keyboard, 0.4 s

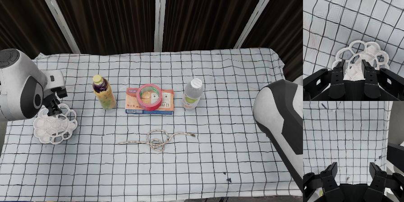R 341 627 203, 0 100 0, 0 0 -100, 63. L -370 777 321, -1 100 1, 34 2 -94, 32. Camera 877, -1 92 40, 100 1 0

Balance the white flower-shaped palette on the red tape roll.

L> a38 f20 w26 e1
